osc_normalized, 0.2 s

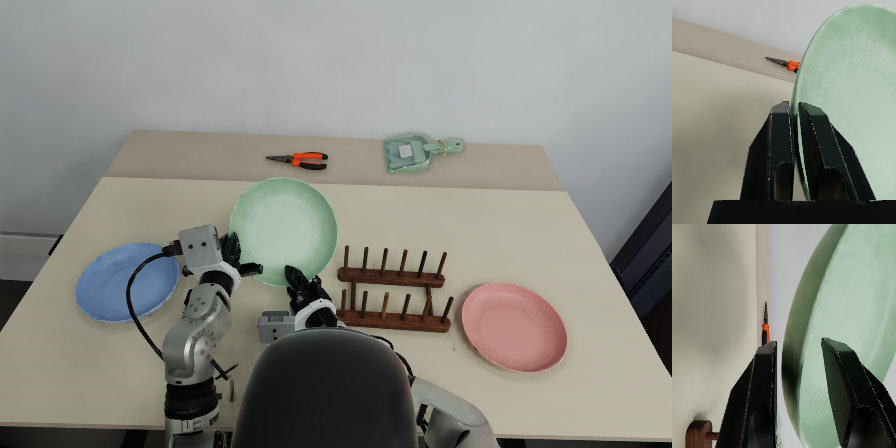R 396 91 121, 82 57 -10, 10 2 99, 24. L 419 188 184, 99 3 -12, 7 -95 29, 5. Camera -66 2 731, 70 2 -72, 6 -100 3

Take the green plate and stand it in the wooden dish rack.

[0.003, -0.004, -0.002, -0.003, 0.005, 0.000, 1.00, 0.001, -0.001, 0.001, -0.001, -0.005, -0.002, 1.00]
